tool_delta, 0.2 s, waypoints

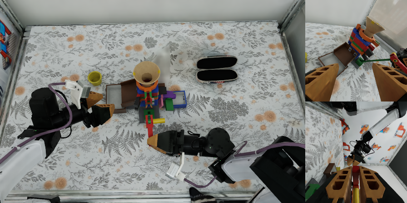R -10 679 184, -100 -3 9, 2 -100 -9, 12. L -157 694 317, 79 33 52, 62 -43 -66, 71. Camera 845, -1 91 42, 100 1 0

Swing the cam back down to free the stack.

R500499500500499501513 L500500500500500500501
